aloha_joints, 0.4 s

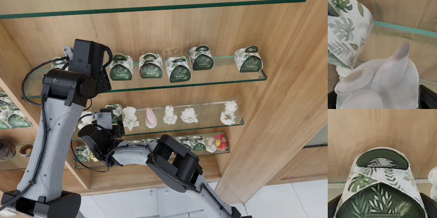R joints 56 130 92 11 60 21, 435 155 37, 97 -11 -23, -10 -99 6, 71. L joints -19 94 123 -75 -29 -24, 384 182 290, 74 26 -63, 30 -95 -3, 76. Camera -118 1 761, 62 -7 -78, -11 -99 0
[-0.340, 1.648, 2.155, -1.310, -0.513, -0.421, 0.77, 0.977, 2.275, 1.608, 0.196, 1.045, 0.359, 0.72]

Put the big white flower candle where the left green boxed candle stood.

[-0.349, 1.653, 2.167, -1.255, -0.529, -0.421, 0.75, 0.984, 2.242, 1.600, 0.214, 1.060, 0.347, 0.70]
